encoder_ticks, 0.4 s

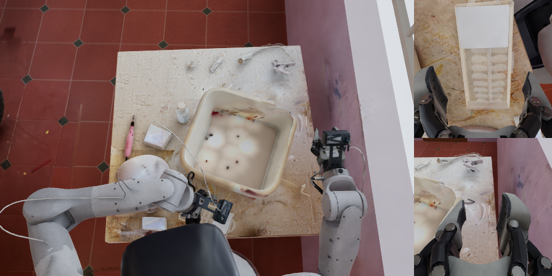R joints -103 -62 119 -127 -53 -5 47, 467 -407 220, 97 -1 -23, -1 -100 0, 41. L joints 29 -62 -6 -114 31 -33 -63, 254 -36 66, -12 -40 -91, -91 40 -5, 102. Camera 76 -43 1206, 36 0 -93, -3 -100 -1
872,1339,3406,598,1443,1993,2588,41,2380,1343,1980,756,2397,1678,1333,102

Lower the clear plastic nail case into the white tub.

872,1339,3406,598,1443,1993,2588,40,2387,1329,1993,764,2411,1698,1320,102
